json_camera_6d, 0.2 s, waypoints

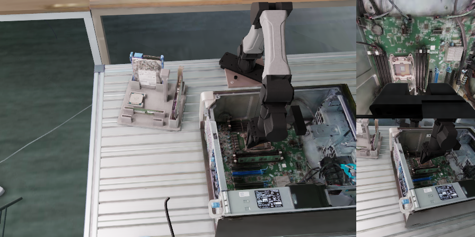R 219 80 1234, 3 61 79, 6 79 -61, 9. Camera 1119, 0 -59 -80
{"arm": {"position": [0.219, 0.080, 1.234], "rotation": [0.998, -0.065, 0.016, 0.061, 0.787, -0.613], "gripper": 0.009}}

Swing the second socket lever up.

{"arm": {"position": [0.215, 0.088, 1.253], "rotation": [0.997, -0.069, 0.037, 0.077, 0.800, -0.595], "gripper": 0.008}}
